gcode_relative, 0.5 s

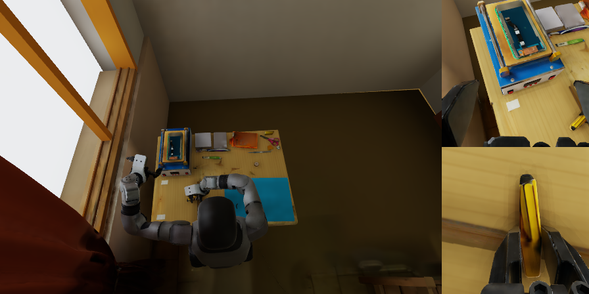R 222 105 12, -11 41 -90, 98 20 -3, 17. L 297 279 250, 71 -30 -63, -36 -93 4, 81. Camera -141 3 1169, 49 -3 -87, -6 -100 0

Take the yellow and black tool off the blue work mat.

T1 G91 G1 X-3.7 Y1.9 Z-0.5 A0.1 B-0.2 C0.1 S36.2
